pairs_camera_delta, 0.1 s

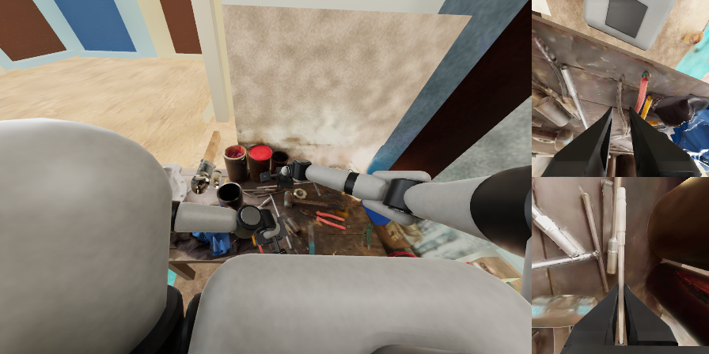R 68 42 768, -19 47 86, -13 -88 46, 8. L 7 223 582, -8 58 81, -94 23 -25, 24. Base. Camera 614, 3 -69 -73

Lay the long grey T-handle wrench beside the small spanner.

R: position x=+0 y=+4 z=+4 rotation rx=+0.1 ry=-0.1 rz=+0.0 grip=-8 | L: position x=+0 y=+0 z=+0 rotation rx=+0.0 ry=-0.1 rz=-0.1 grip=-1
